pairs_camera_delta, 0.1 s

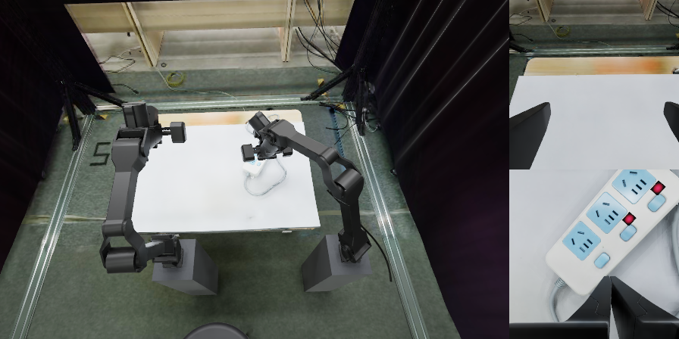R 32 -48 1041, -19 27 95, 96 -14 23, 0. L -302 -134 866, -2 -37 93, 100 -3 1, 86. Camera 982, -1 -49 -87

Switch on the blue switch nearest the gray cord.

R: position x=-2 y=-1 z=+3 rotation rx=+0.1 ry=-0.2 rz=+0.0 | L: position x=+0 y=+0 z=+0
